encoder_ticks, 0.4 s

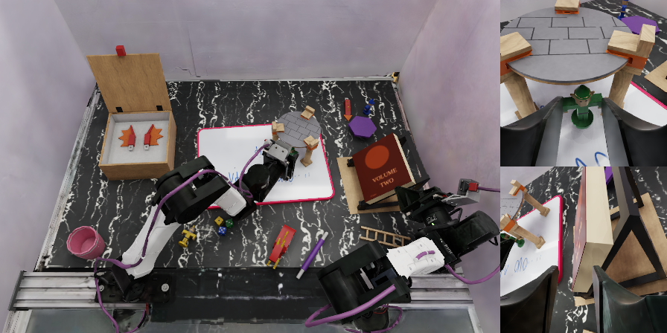R joints -66 48 14 5 -71 7, 219 -399 153, 98 11 -16, 1 -84 -54, 35. L joints -53 133 60 74 -18 -2, 383 -115 82, 82 -57 3, -57 -82 4, 40. Camera -168 12 930, 51 -1 -86, 0 -100 1
1298,2592,2210,2110,1239,2129,35,1446,3557,2731,2893,1841,2028,40

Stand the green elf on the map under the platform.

1298,2592,2210,2110,1239,2129,36,1464,3593,2770,2864,1853,2041,0
